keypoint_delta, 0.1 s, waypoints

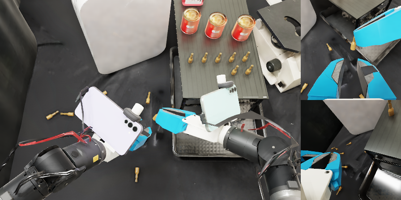R 44 684 257, -69 51 51, 72 57 41, 6. L -9 704 225, 49 73 48, 73 -4 -69, 26. Camera 886, 1 92 40, 100 -2 0

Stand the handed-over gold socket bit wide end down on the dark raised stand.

R537477521536516531533504524 L506524480492512488475525479
